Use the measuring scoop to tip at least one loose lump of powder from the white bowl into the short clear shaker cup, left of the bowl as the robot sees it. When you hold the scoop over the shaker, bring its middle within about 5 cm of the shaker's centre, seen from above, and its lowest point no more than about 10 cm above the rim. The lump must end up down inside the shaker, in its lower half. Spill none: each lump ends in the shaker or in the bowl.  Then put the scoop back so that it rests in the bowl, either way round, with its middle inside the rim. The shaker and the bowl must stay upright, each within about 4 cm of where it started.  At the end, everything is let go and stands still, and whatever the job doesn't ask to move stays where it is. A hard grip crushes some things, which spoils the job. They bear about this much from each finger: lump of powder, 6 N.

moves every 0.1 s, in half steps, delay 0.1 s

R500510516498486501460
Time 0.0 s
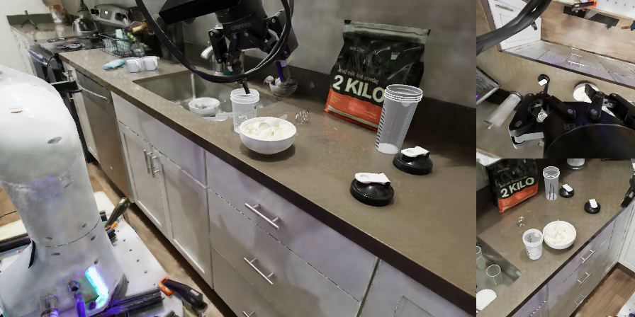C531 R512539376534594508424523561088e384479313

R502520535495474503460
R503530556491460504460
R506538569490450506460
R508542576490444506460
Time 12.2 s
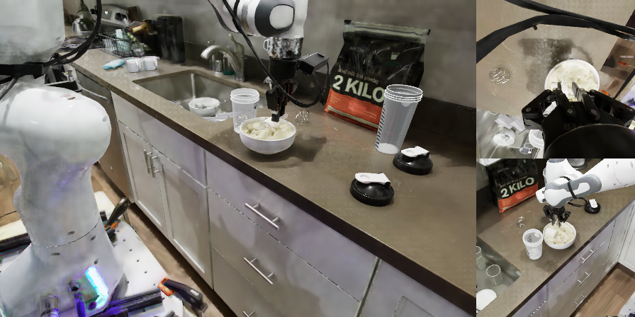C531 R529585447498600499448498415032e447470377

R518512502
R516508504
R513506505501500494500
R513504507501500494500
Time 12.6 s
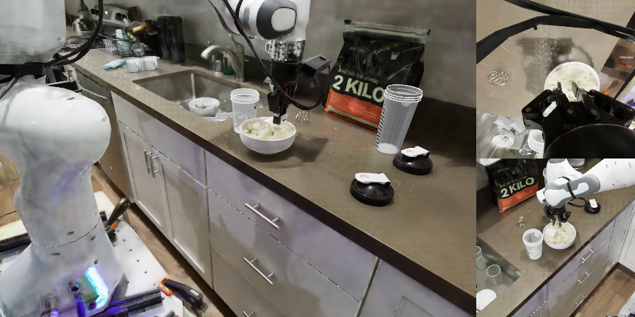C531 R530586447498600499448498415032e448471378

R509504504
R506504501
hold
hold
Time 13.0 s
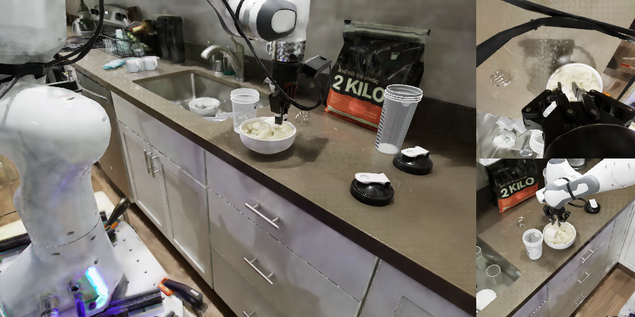C531 R531587447499600500448500415032e448471378

hold
hold
hold
R499498498500500500468
R500498498500500500468
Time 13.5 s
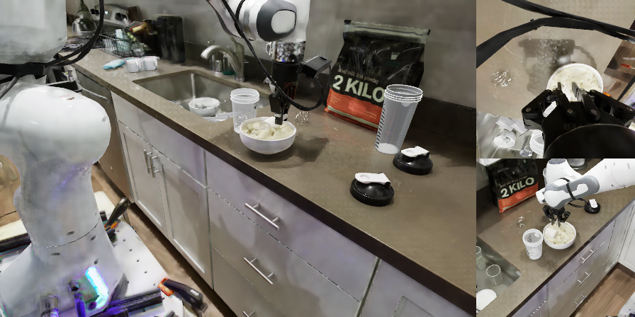C531 R531587448500600500448500414031e448471379

R500498498500500500470
R499500498500500500479
R499500498500500500489
hold
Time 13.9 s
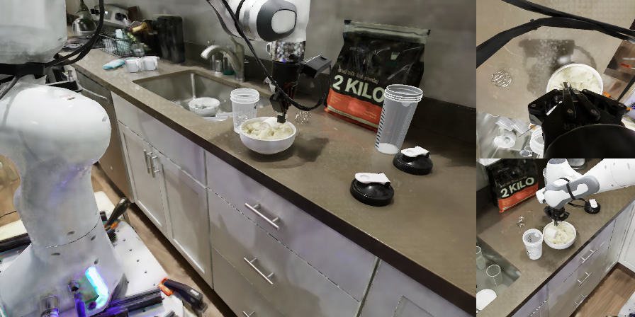C531 R531587448500600500448500415003e448471379

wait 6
R495500495
R494498492
R493498488
R491496485498500501497
R491492487490500506497
R492486492483500510497
R497480497473500516497
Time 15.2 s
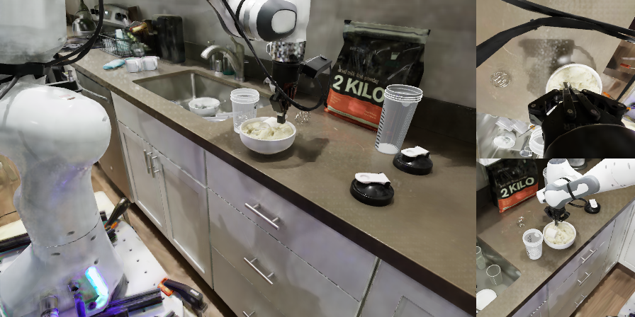C531 R531587447499600499448498415003e448471379

R505474505467500519497
R513460505462510520497
R518450500462518520497
R520438493470532515497
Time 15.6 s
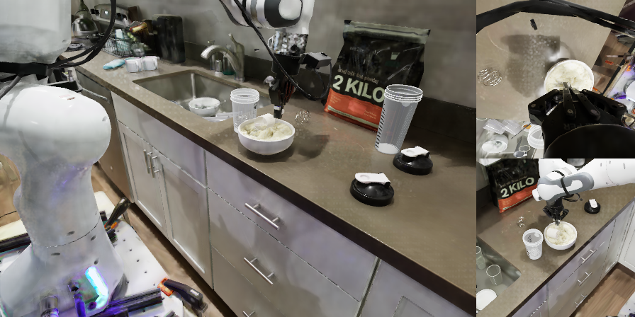C531 R528582446489598487449483416003e449473382

R522428485477542511497
R517426481484550506497
R509424480488556505497
R500424484492558506497
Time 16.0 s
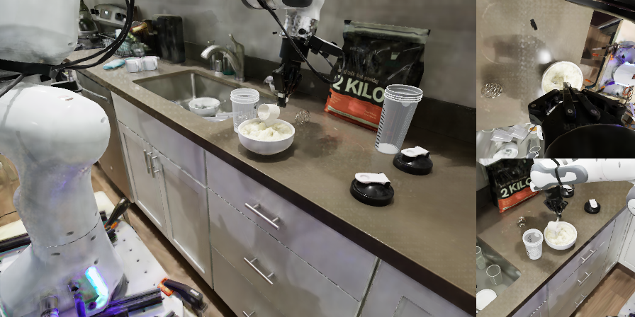C531 R530572443481596479435472429003e452476385

R491424485496558507497
R484428496499558506497
R481430504501558506497
R472440522501560504497
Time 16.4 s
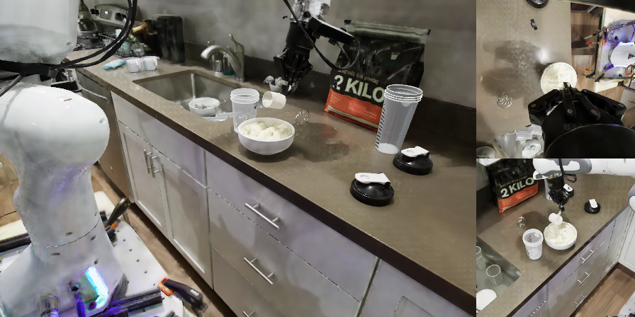C531 R531563441476595483419470449003e453475383

R467450535501560504497
R460464556501558502497
R453476573500558500497
R451484583500554498497
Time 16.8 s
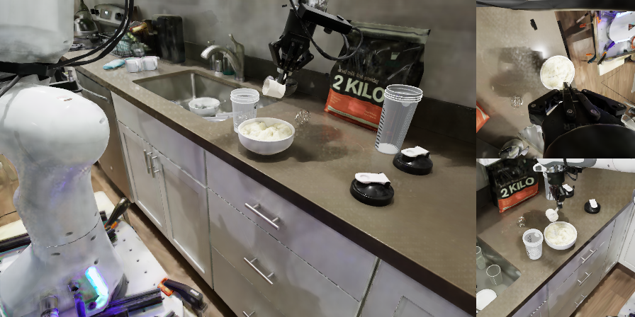C531 R527556445472596491408471473003e452473381

R455490584500548498497
R462494573502542499497
R473494551502530499497
R480496540502526499497
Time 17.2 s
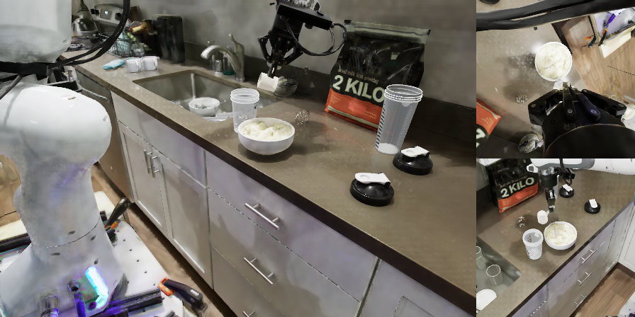C531 R522555456473596497404473493003e450473382

R481496536502524500497
R479496536504524501497
R477498534504520501497
R478498530504518501497
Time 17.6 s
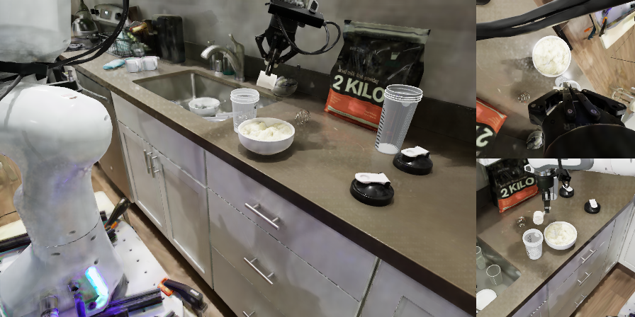C531 R521555460474597499403474503003e449473382

R479498528504516501497
R477498525503516503497
R477498525503516503497
R479498520503514503497
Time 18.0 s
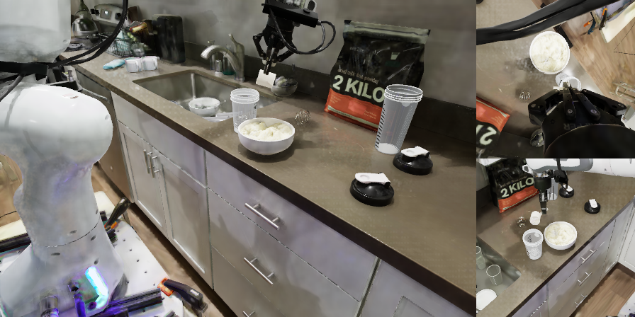C531 R519555463475597501403475508003e448473383

R482498516501510502497
R485498511501508502497
R485498509503506503497
R488498507503506503497
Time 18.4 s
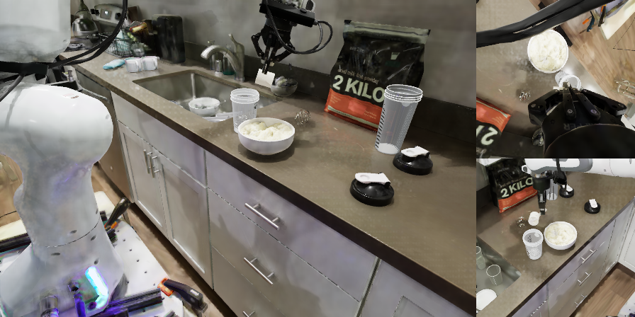C531 R519555465475597501404475511003e448473383

R488498507503506503497
R488498505501506502497
R491498504
R496498501
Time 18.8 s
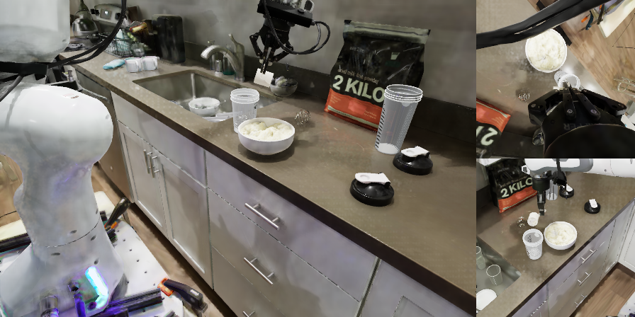C531 R517555466475597503404475513003e448473383

hold
hold
hold
hold
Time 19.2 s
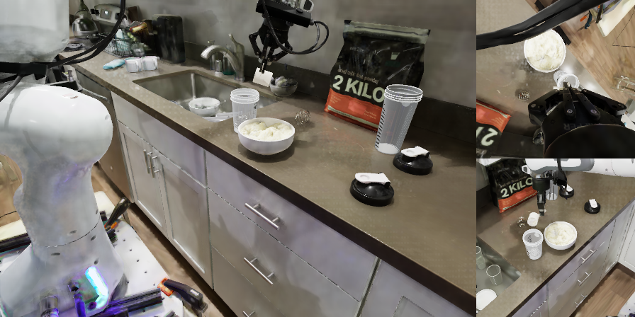C531 R517555465474597503404474514003e448473382

hold
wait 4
R494502501497498485497
R485504503495498468497
R475506500492498455497
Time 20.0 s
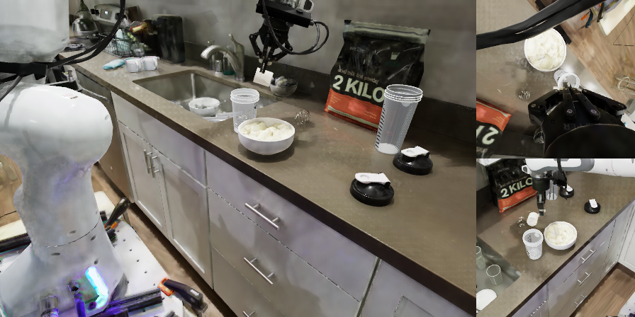C531 R517555466477597504404477514003e447472381

R460504494490498448497
R455502491490498446497
R458502486492498447497
R465502481492498447497
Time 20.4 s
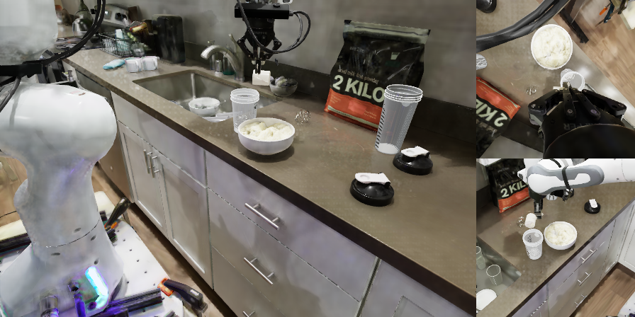C531 R514556469498600500401498514003e441468377

R470504480492498447497
R474504481492500447497
R475504486492500447497
R478502488492500449497
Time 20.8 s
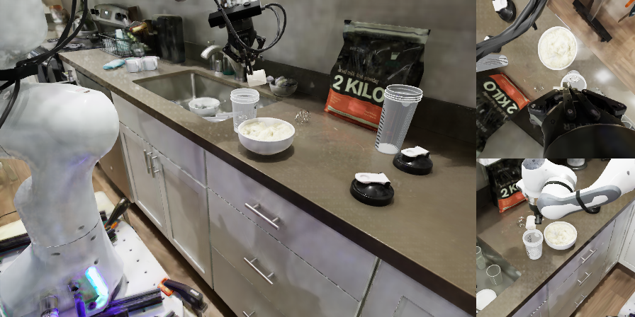C531 R508557468528596496405528513003e435464369

R482502489493498453497
R490498491495498460497
R494496490495498462497
R498494491495500462497
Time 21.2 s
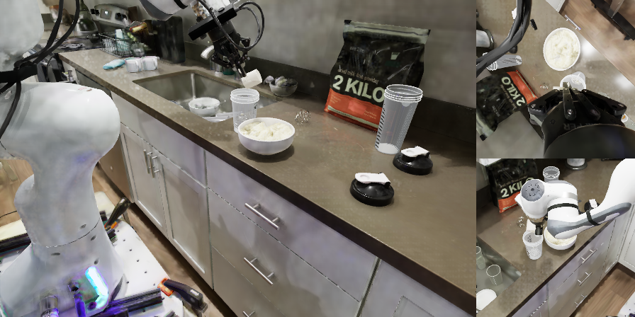C531 R504559468548588493413548512003e433463366

R498494491495500462497
R500492492495500470497
R505488489495502480497
R514484487495502486497
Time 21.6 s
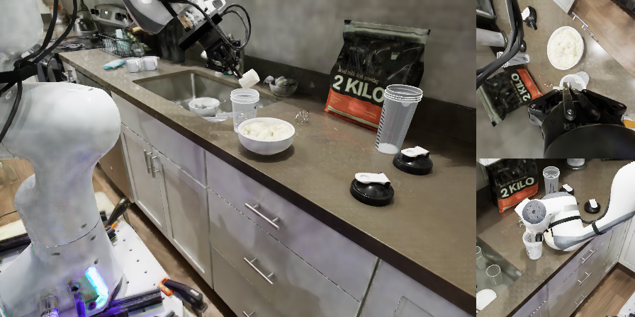C531 R501560469560580494421560511003e432463366

R520482486495502488497
R520482486496502491497
R518482486496502491497
R515486489496502493497
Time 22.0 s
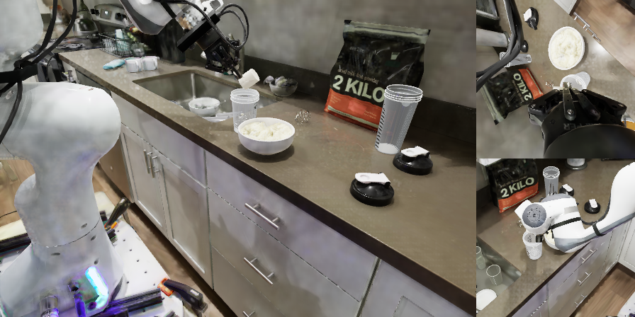C531 R502560469562578493422562510003e431463366

R510490492
R505494497
hold
hold
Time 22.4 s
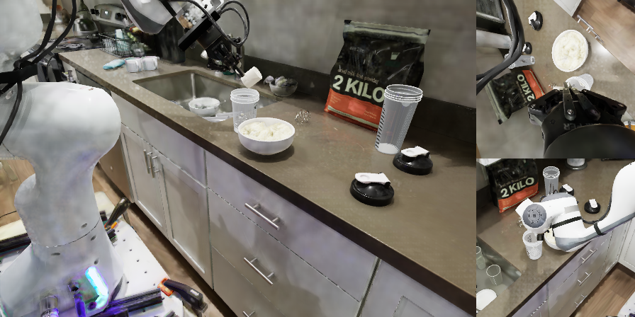C531 R503558467564577491424564510003e431463365

hold
hold
hold
hold
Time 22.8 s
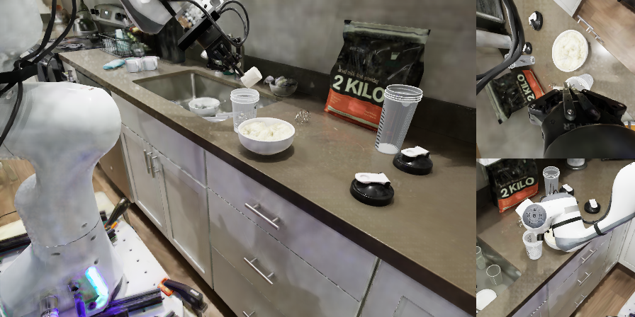C531 R503558467564576491424564510003e432463365

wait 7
R513500489498488508497
R527498476496474516497
R538494464496460524497
R540492452497452530497
R535492443497450536497
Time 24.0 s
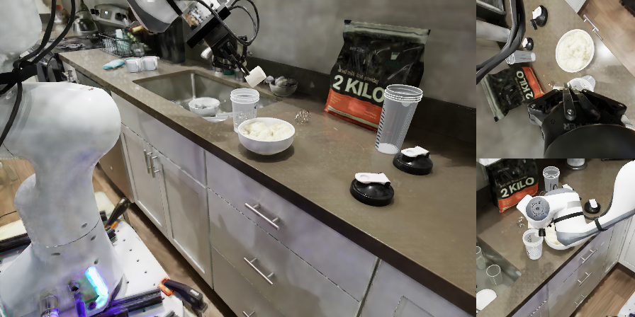C531 R508557466562579495421562500003e433462363

R529492441499448537497
R523494446499446537497
R521496449502446535497
R519502455500446535497
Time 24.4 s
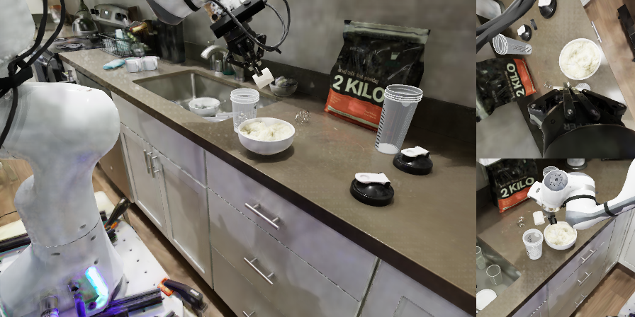C531 R516555458548588504415548479003e435461354

R520506462498446533497
R522512470497446530497
R522518479497446528497
R523524489495446528497
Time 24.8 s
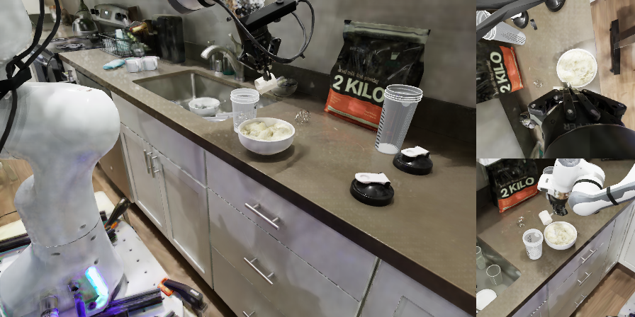C531 R521557450531595509416532456003e437461349

R528528496492448525497
R531538501487448521497
R533546508483448520497
R534554512483448519497
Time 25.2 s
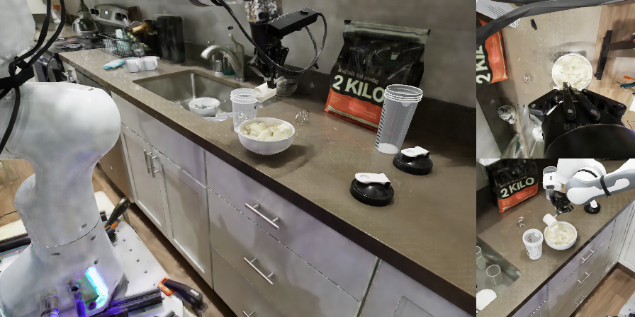C531 R523561446516598510427519434003e439462354

R538558513481450518497
R540566512484454517497
R541570510486460515497
R535554509491474510497
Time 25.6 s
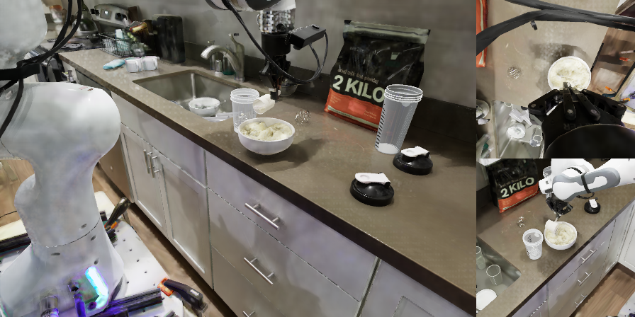C531 R526570446504600503444505417003e440465367

R527550509494484507497
R518544511499490504497
R512542511503492505497
R510530509505494503497
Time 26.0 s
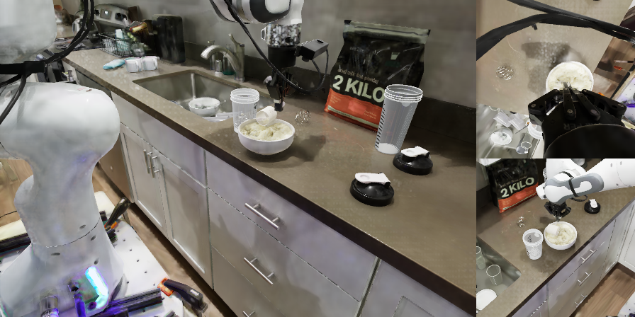C531 R529578446501600497452498412003e441468377

R512526509507498504497
R514524510508498502497
R514524512508500500497
R514524512508500500497
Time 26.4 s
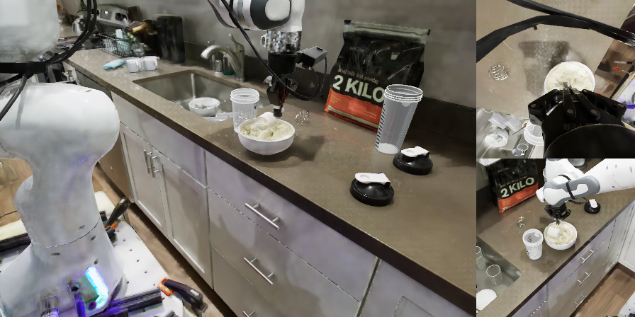C531 R528581446500600496453496412003e441470380

R513526514508500500497
R512526511508500500497
R512526511510500500497
R512520511510500500497
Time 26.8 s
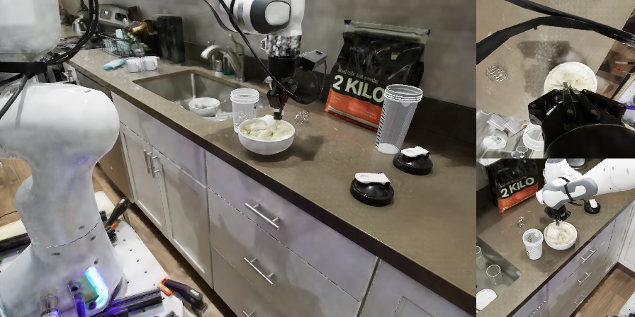C531 R529584446500600496453496412003e442470381

R510520509508500500497
R510520509508500500497
R510520509508500500497
R510520509508500500497
R510520509508500500497
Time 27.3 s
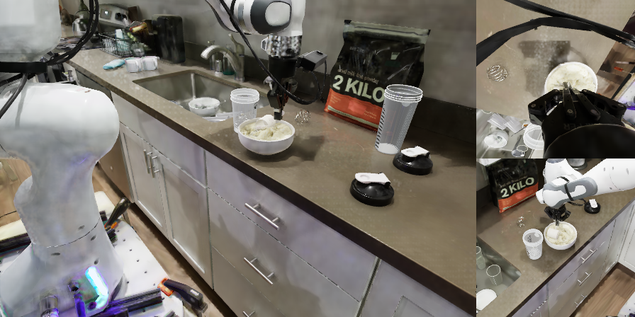C531 R529584446499600497453497412003e442471381

R509518504506500499497
R504510501
hold
R496496501
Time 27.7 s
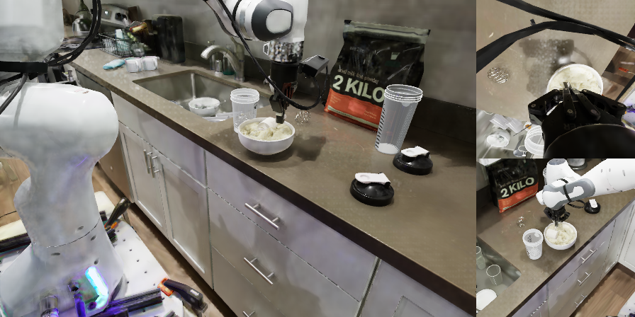C531 R531587447500600499453499412003e443472383

R494496501
R494496499
R494496499
R494496499
R494496499
R494496499
R496494499
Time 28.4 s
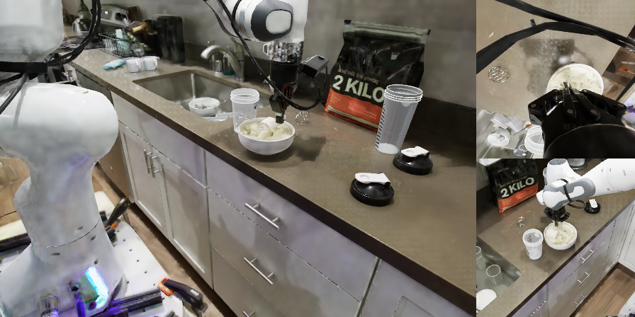C531 R530587447500600500453500411003e443471382

R500494500
R502496500
hold
hold
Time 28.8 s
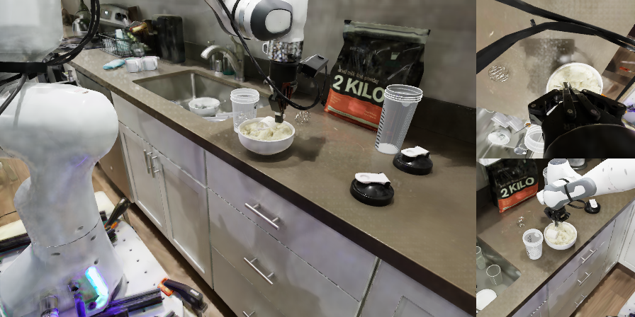C531 R530586447499600500453500411003e443471382

hold
hold
R502500499498500500528
R502500499498500500528
R502500499498500500528
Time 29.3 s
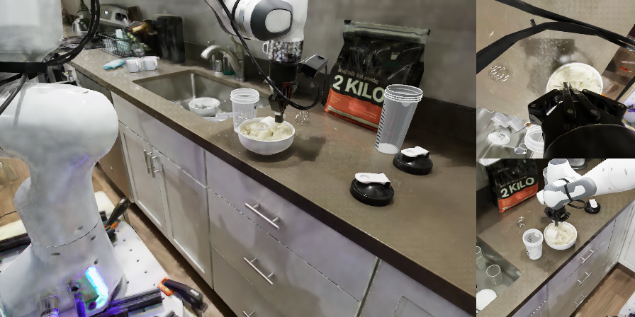C531 R530586447499600500453500411008e443471382

R502500499498500500519
R502500499498500500510
hold
hold
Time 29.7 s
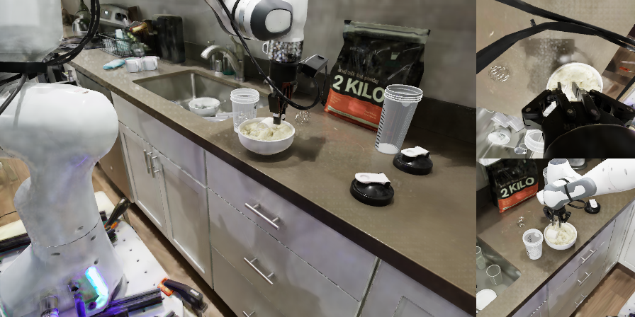C531 R530586447499600500453500411032e443471382

hold
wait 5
R502482500
R500464500
R497440497500502500540
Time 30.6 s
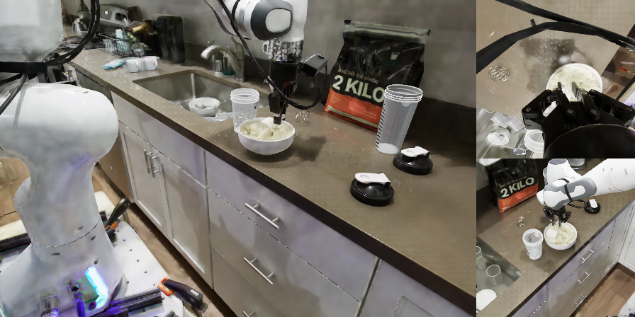C531 R530586447500600500454500411031e443471381

R491420494500502500540
R477402484502502500540
R464390477503502503540
R452382470503502503537
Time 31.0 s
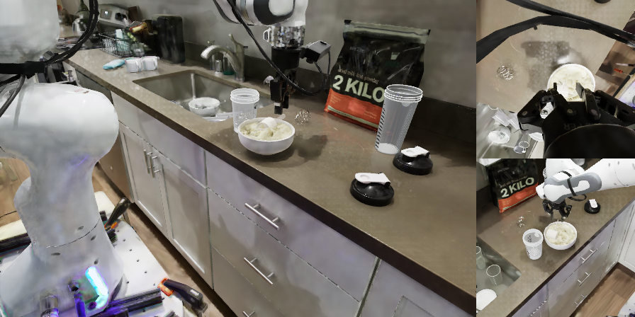C531 R531578446501600498455499411051e442469378

R445376466503504503528
R453410474503504503519
R461446482505502503510
R471482491
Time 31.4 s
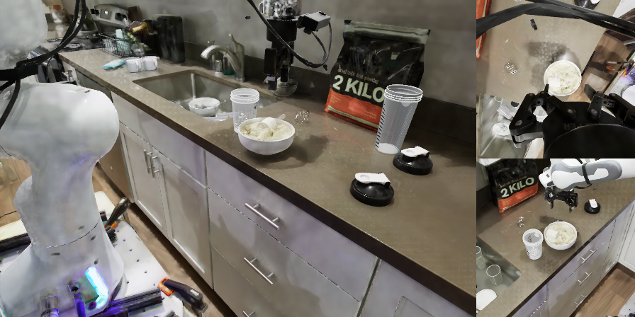C531 R526560442501600499454499411087e440464365

R477504494
R480510497
R482508500
R487502501
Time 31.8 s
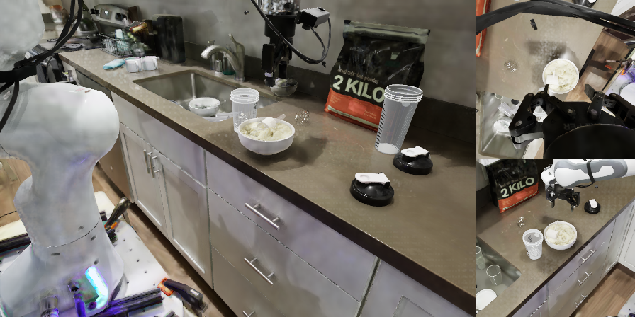C531 R525559441500600499454499411087e440463362

R491498502
R498496501
hold
hold
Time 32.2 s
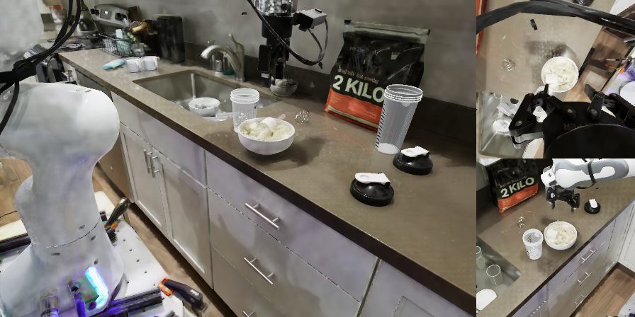C531 R523559441499600499454499411087e440463361

R504500501
R504502501
R504502501
R504502501
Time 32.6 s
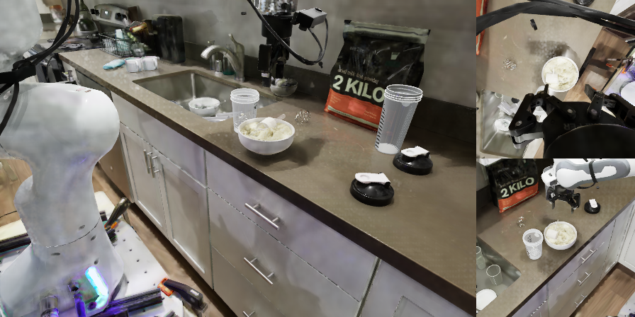C531 R523558441500600500454500411087e440463360

hold
hold
hold
hold
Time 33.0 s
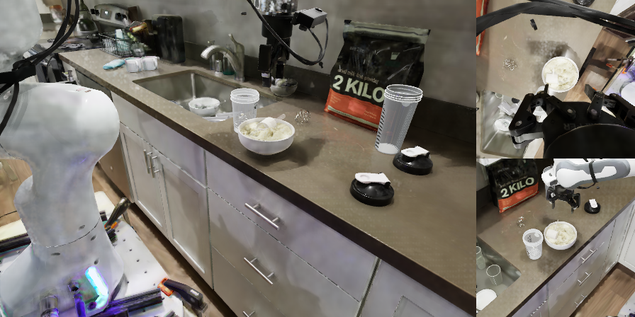C531 R523558441500600500453500411087e440463360

hold
hold
hold
hold
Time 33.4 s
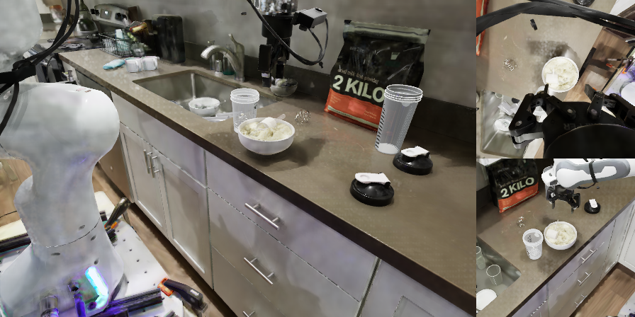C531 R523558441500600500453500411087e440463360

hold
hold
hold
hold
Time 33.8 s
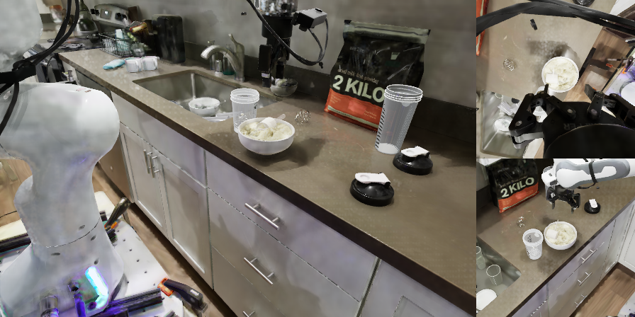C531 R523559441500600500453500411087e440463360

done
